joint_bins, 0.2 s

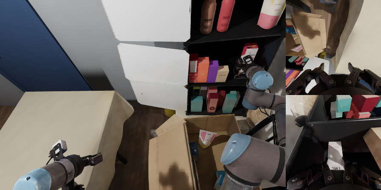R joints 62 -45 69 -172 -77 -7, 913 -519 417, 84 -20 -50, 23 97 1, 51. L joints 73 -126 111 -103 -81 -16, 377 316 590, 51 1 -86, -3 100 -1, 88. Camera 160 -42 1254, 59 15 -79, -1 -98 -20

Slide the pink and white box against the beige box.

131 115 151 119 127 127 107 128 128 128 128 128 128 255
